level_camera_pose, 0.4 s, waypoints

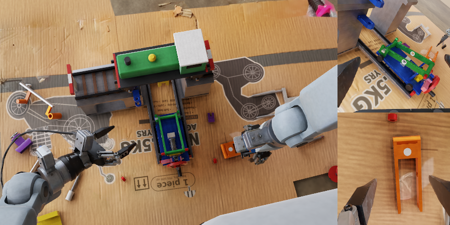R 229 1150 213, -18 98 0, -26 -5 96, 68. L -121 1060 234, 75 35 56, 65 -49 -58, 101. Camera 1206, 0 96 27, 100 0 0
R557787303482598500474495596068 L470765308575535556565451442101

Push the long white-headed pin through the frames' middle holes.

R553788305481598502473493596069 L470765308575535556565451443101
